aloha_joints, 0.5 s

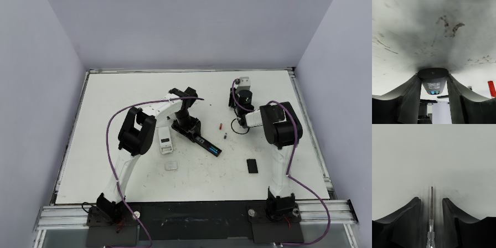R joints 9 128 64 43 10 2, 558 -231 22, 95 1 -33, 1 -100 0, 31. L joints -34 138 112 -64 14 -85, 339 -16 13, -14 -20 -97, 77 -64 3, 40. Camera -170 19 950, 52 0 -85, -2 -100 -2
[-0.600, 2.410, 1.957, -1.116, 0.250, -1.483, 0.44, 0.164, 2.227, 1.122, 0.757, 0.169, 0.043, 0.35]

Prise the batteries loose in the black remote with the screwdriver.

[-0.600, 2.421, 1.944, -1.112, 0.227, -1.510, 0.27, 0.164, 2.272, 1.127, 0.827, 0.169, 0.042, 0.34]
